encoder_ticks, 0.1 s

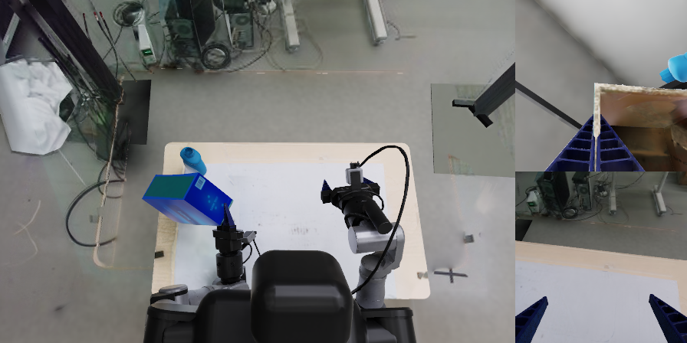R joints -10 -6 -6 -139 -14 87 -93, 434 -212 299, 79 14 -59, 16 -99 -1, 103. L joints -19 17 -75 -55 -99 95 83, 373 155 207, 94 4 34, 21 71 -68, 4. Camera 57 31 1389, 35 1 -94, 1 -100 -1
1936,1975,1981,472,1887,3043,988,103,1836,2246,1197,1424,920,3131,2992,4

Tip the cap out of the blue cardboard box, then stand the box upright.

1936,1975,1981,472,1887,3043,988,103,1835,2246,1196,1425,919,3131,2992,0
